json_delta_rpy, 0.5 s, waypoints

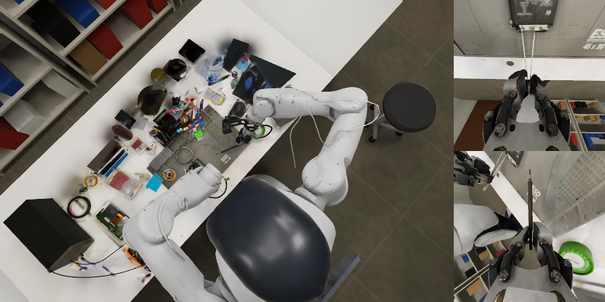R 294 -221 98, -12 62 -77, 57 -60 -57, 7. L 252 -2 62, -9 1 -100, 4 -100 -1, 6. Camera 196 -28 1264, 10 -11 -99, -73 -69 0

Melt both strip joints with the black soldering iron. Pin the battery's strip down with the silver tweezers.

{"right": {"position": {"x": -39.9, "y": -108.2, "z": -4.9}, "rotation": {"roll": -1.0, "pitch": -33.7, "yaw": -15.9}, "grip": 0.00}, "left": {"position": {"x": 46.8, "y": 44.8, "z": -11.0}, "rotation": {"roll": 0.2, "pitch": -12.8, "yaw": 1.8}, "grip": 0.00}}
